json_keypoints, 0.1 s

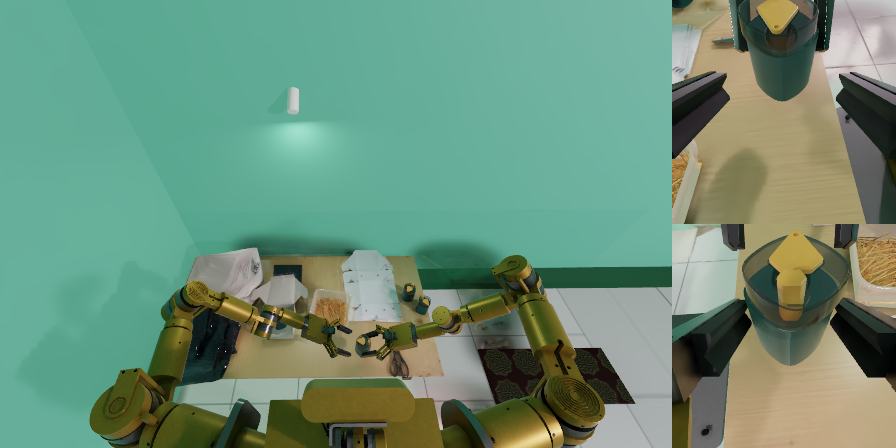R 360 -91 114, 7 76 -64, 100 -9 0, 62. L 364 -32 127, -7 -77 -64, -100 9 -1, 79. Camera -117 34 1333, 69 -1 -72, -1 -100 0
{"right": {"points": [351.9, -182.9, 191.6, 319.3, -87.9, 114.1, 401.1, -95.0, 114.5]}, "left": {"points": [372.5, 60.3, 203.9, 314.9, -27.1, 126.9, 413.8, -36.3, 127.5]}}

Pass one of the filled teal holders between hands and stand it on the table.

{"right": {"points": [351.9, -182.9, 191.6, 339.8, -89.7, 114.2, 380.7, -93.3, 114.4]}, "left": {"points": [371.0, 35.5, 183.1, 312.4, -51.9, 106.6, 412.4, -61.5, 106.9]}}
